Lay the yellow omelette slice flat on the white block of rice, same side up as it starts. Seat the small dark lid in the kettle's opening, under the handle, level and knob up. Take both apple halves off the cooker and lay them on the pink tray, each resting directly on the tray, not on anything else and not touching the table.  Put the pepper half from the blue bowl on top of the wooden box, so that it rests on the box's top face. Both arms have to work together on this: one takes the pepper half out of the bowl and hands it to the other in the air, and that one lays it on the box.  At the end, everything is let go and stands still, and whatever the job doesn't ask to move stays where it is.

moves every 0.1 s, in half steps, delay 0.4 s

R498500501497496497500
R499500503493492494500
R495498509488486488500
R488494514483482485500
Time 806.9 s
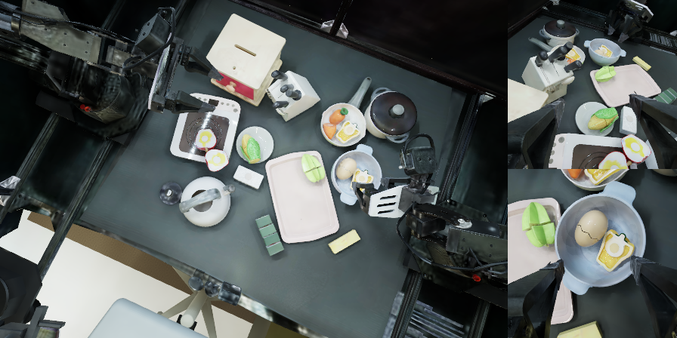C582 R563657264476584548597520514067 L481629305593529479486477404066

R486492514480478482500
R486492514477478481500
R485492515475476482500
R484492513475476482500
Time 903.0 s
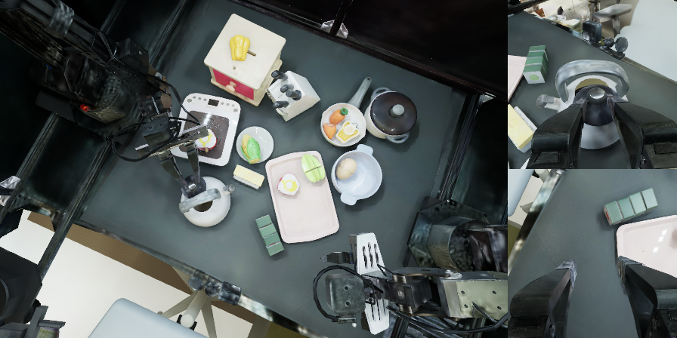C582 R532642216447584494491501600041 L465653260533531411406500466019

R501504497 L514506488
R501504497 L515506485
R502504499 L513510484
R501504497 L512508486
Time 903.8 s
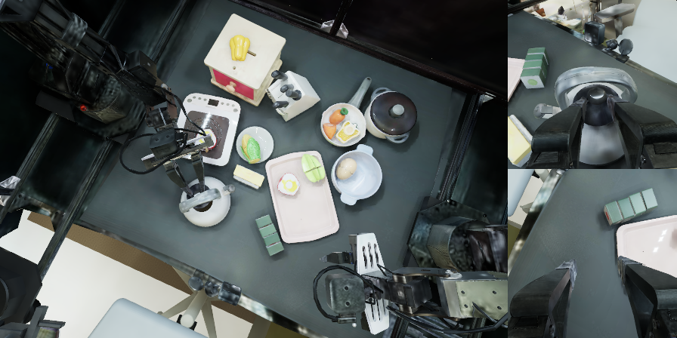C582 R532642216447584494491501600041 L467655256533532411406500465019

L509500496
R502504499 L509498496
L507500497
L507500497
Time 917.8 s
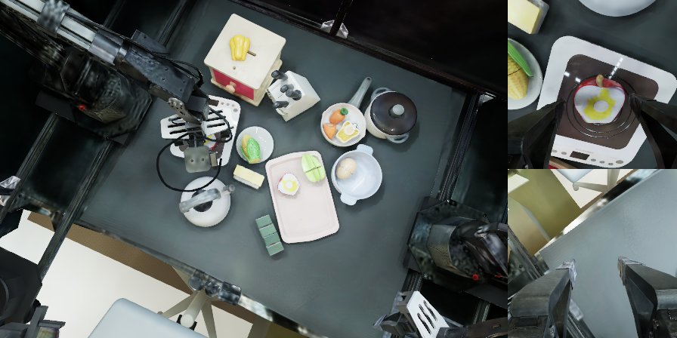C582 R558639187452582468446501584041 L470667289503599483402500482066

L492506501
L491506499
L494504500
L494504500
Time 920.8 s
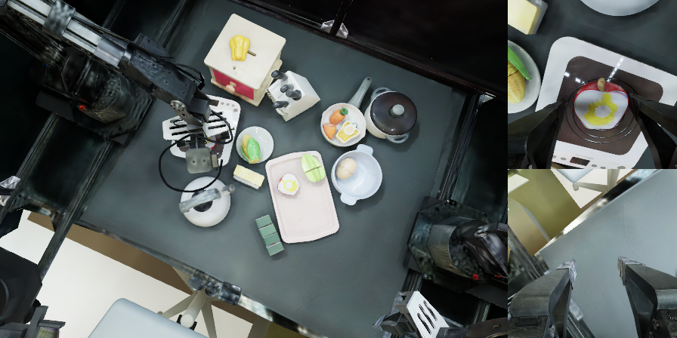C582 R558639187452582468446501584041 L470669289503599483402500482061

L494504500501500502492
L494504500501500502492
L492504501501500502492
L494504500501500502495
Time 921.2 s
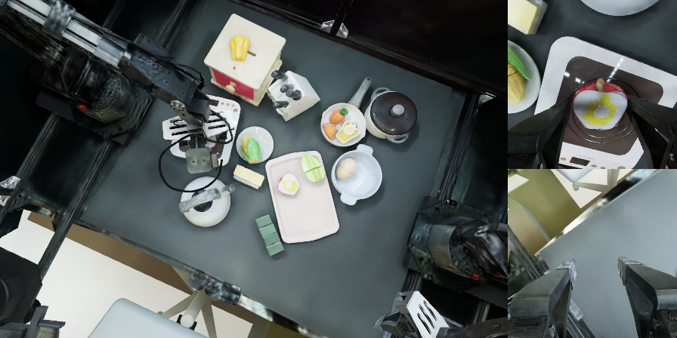C582 R558639187452582468446501584041 L470669289503599483402500482049

L492506501502500504495
L492484501501500502506
L492466501
L521456483502496499500
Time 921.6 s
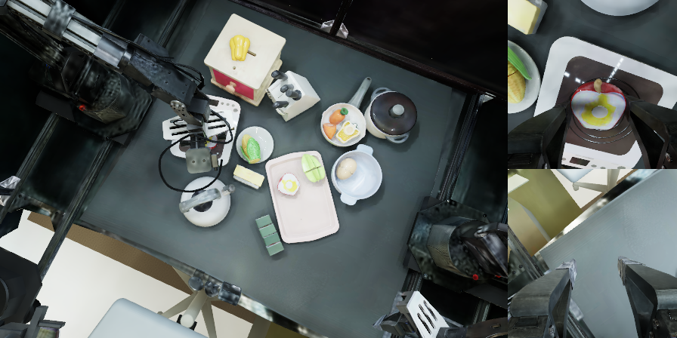C582 R558639187452582468446501584041 L470669289503599483402500482046

L550456464500490496500
L551468461500492496500
L554482458501492497500
L561490453501492497500
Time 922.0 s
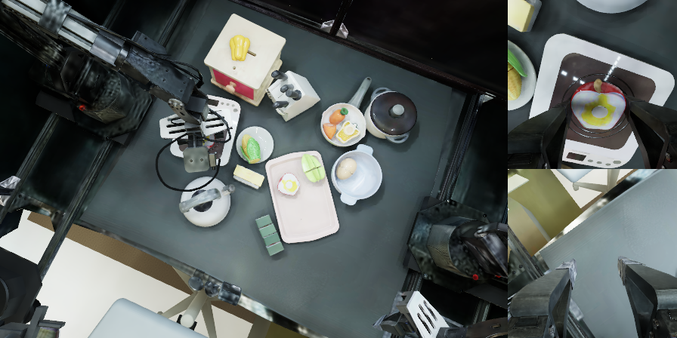C582 R558639187452582468446501584041 L469667290502599484402499482046

L567490448501492497500
L550492460
L550492460501492497500
L560494456501490497500
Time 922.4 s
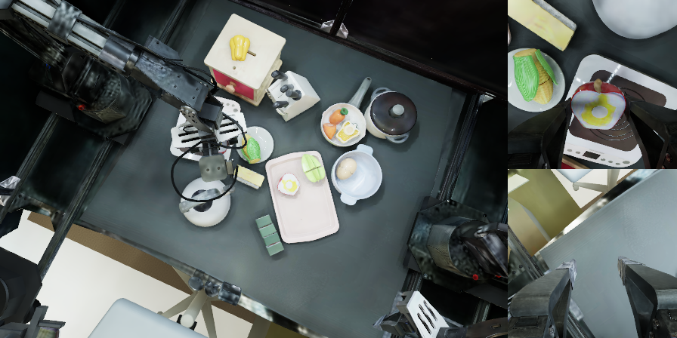C582 R558639187452582468446501584041 L478662284504599485403501476046

L569492447500490496500
L550492460500494496500
L550494460500494496500
L560496456500492496500
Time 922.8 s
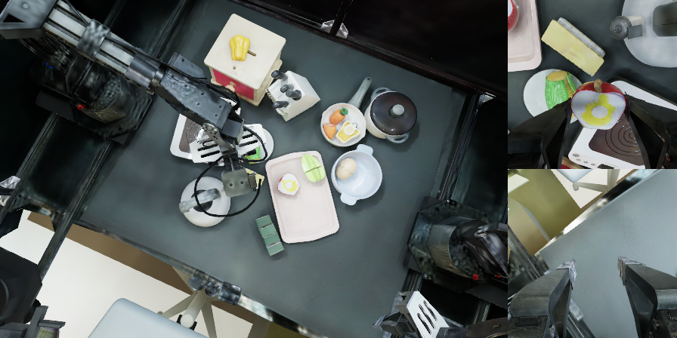C582 R558639187452582468446501584041 L488662277506599486404501471046

L566498446501492497500
L550494458501494497500
L550494458500494496500
L559496454500492494500
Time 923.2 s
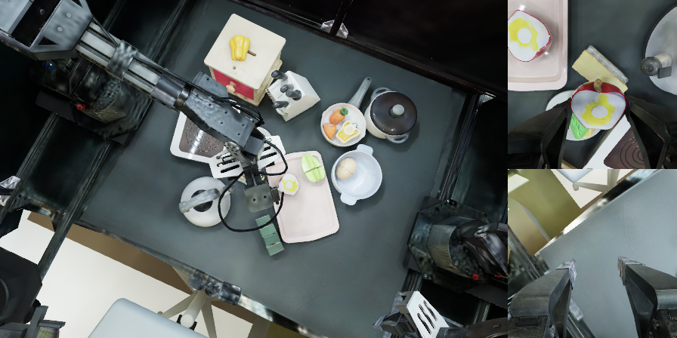C582 R558639187452582468446501584041 L498663271508599487406503466046

L567500448500492496500
L550496460500494496500
L550496458500494496500
L558496452500492494500
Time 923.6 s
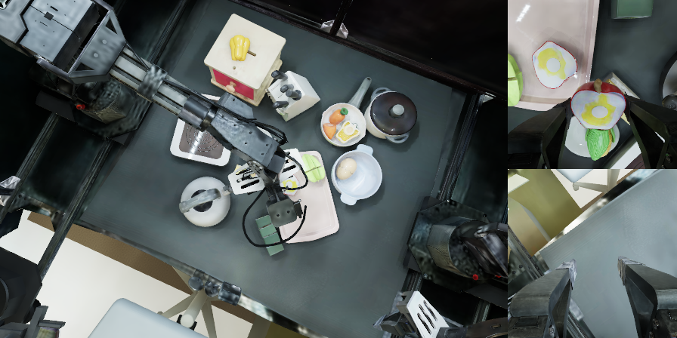C582 R558639187452582468446501584041 L508664264509599488408503461046

L566498444500490494500
L550492458500494494500
L546496459500494494500
L547498461500492494500
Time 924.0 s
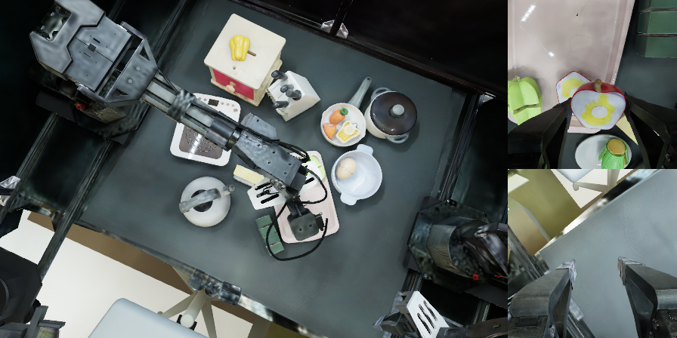C582 R558639187452582468446501584041 L518667258510599489410504457046

L544500460498492494500
L537498465498494494500
L524498475498496494500
L511500485500496494500
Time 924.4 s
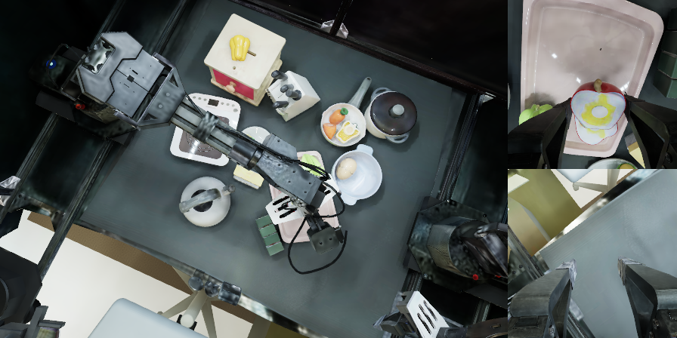C582 R558639187452582468446501584041 L527670251511599490412506453046

L505498487500498494500
L504498488
L500494489
L499494492
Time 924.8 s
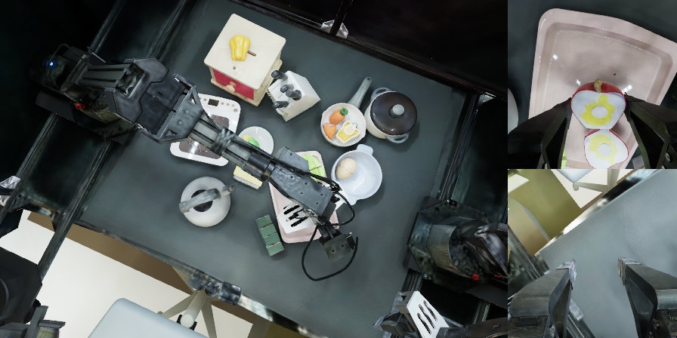C582 R558639187452582468446501584041 L532674248512599491414506450046

L499498492
L499502492
L497500493
L497496493
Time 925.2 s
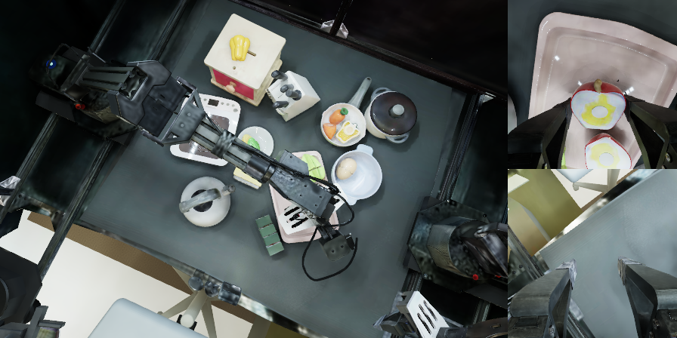C582 R558639187452582468446501584041 L533676247514599491414507449046

L497494493
L495494493
L496494495
L496494495
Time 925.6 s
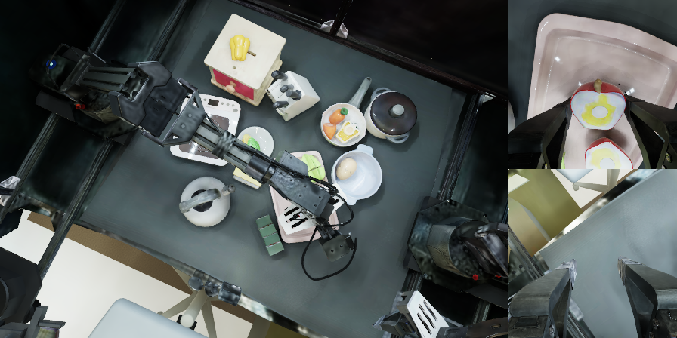C582 R558639187452582468446501584041 L533677247514599491414508449046

L496494495
L495494493
L496494495
L495494493
L496496495
L496494495
L496492495500498500521
L495492493500498500521
L498488494499498498513
L494492492
L494492490
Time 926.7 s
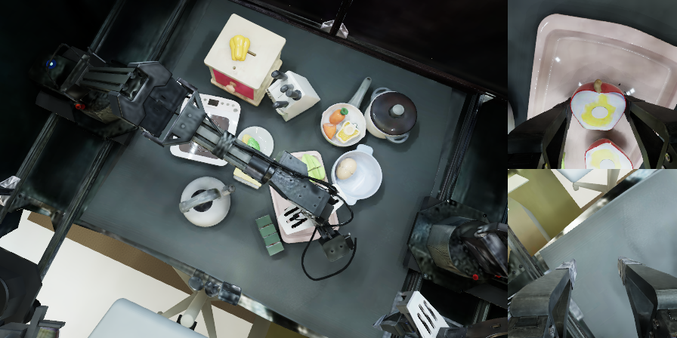C582 R558639187452582468446501584041 L533678247514599491414508449050

L494492490
L494488492
L492492492
L494492492
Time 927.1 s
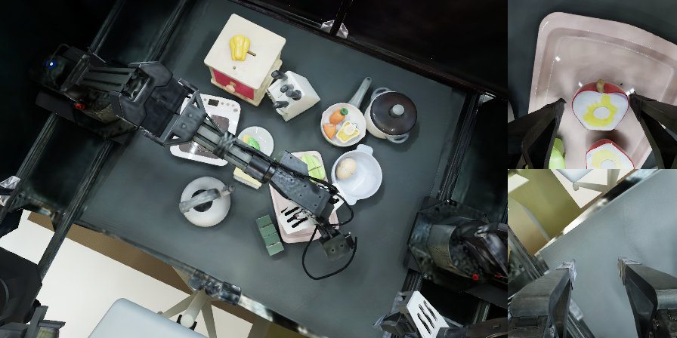C582 R558639187452582468446501584041 L534678247514599491414508449066

L492474492
L489460494
L484426498
L482392499
L488366496498500494500
L491354495497500493500
L494374492496500491500
L496392491495500489500
L501420491494500490500
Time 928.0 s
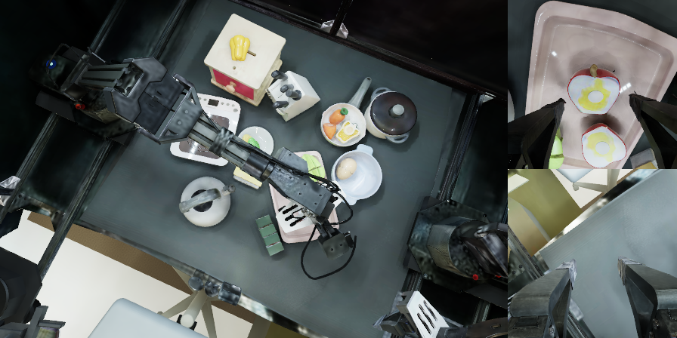C582 R558639187452582468446501584041 L531672249511599493414506449066

L502438488494500492500
L503446492496500491500
L502452490496500491500
L503452492496500491500
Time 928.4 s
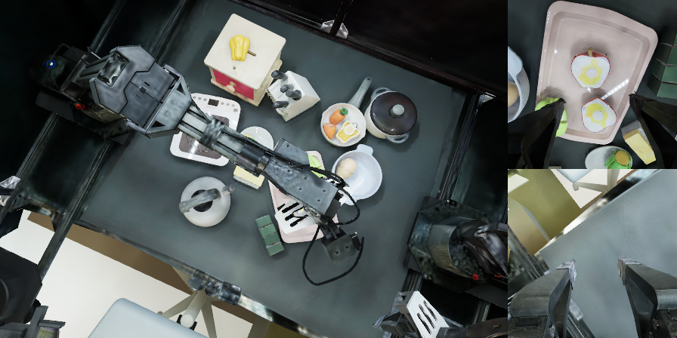C582 R558639187452582468446501584041 L529660250511599493414505449066

L503452492496500491500
L502452488494500492500
L502452488494500492500
L502450490496500491500
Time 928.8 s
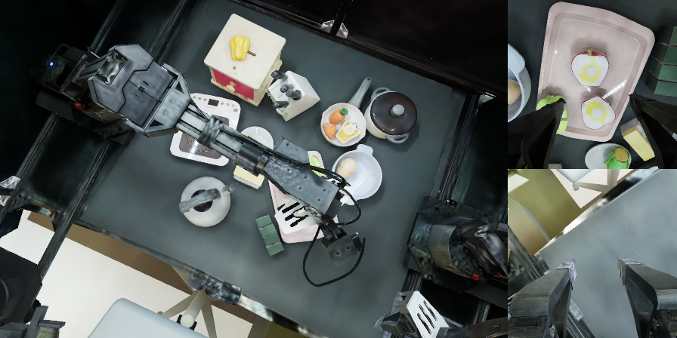C582 R558639187452582468446501584041 L529659250510599493414505449066

L502450490496500491500
L502450490496500491500
L504450490496500491500
L504450490496500491500
L504452488494500492500
L500456489494500492500
L503456492496500491500
L501456491496500491500
L501456491496500491500
L501456493497500493500
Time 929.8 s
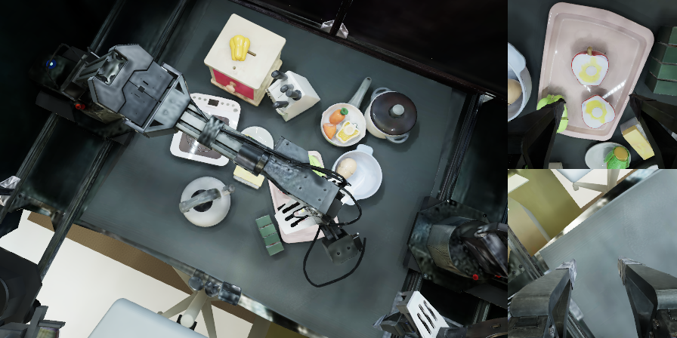C582 R558639187452582468446501584041 L529658249511599493414505449066

L499458492497500493500
L499456492497500493500
L501456493496500491500
L501456493496500491500
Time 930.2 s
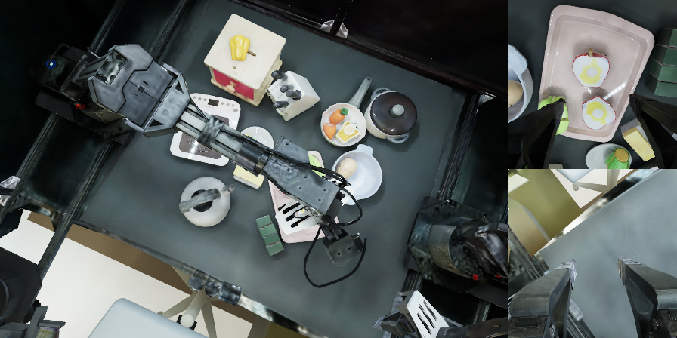C582 R558639187452582468446501584041 L529658249511599492414506449066

L500458494497500493500
L499458492497500493500
L500458494497500493500
L499456492497500493500
L500458494497500493500
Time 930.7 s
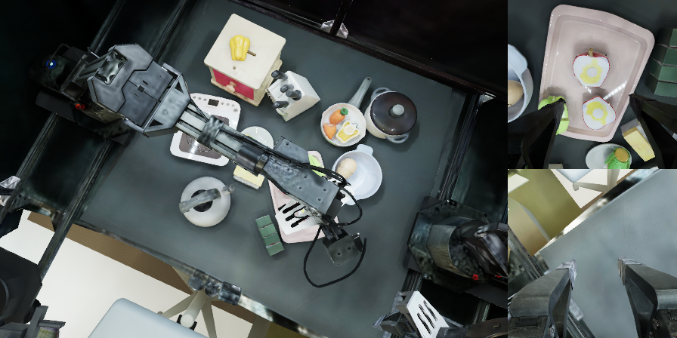C582 R558639187452582468446501584041 L529658249511599492414506449066

L499456492497500493500
L501456491497500493500
L499456492497500493500
L501458491496500491500
L500458489494500492500
L501456491497500493500
L500456494497500493500
L501456491497500493500
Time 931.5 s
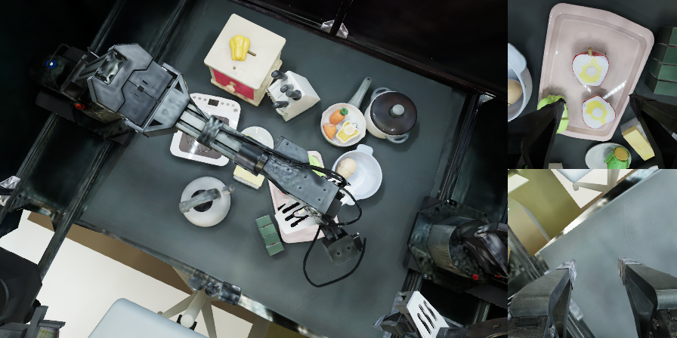C582 R558639187452582468446501584041 L529658249511599493414506449066

done
